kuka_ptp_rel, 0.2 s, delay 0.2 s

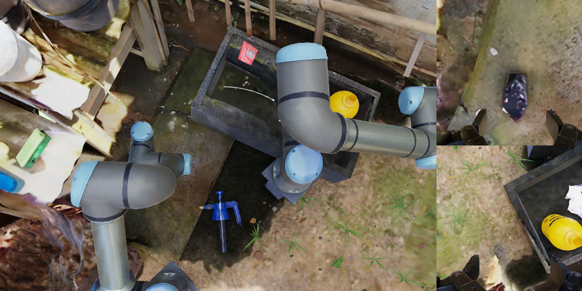R joints -44 -101 123 -114 -90 -38, -170 -673 469, 0 0 -100, 100 -9 0, 88. L joints 44 -42 113 -151 -85 -179, 454 56 104, -6 19 -98, -74 -67 -9, 75. Camera 23 51 1727, 17 -16 -97, -69 -72 0

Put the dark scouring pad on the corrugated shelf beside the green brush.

L: PTP_REL {A1 0.24, A2 4.28, A3 -0.50, A4 -3.77, A5 0.04, A6 0.24}
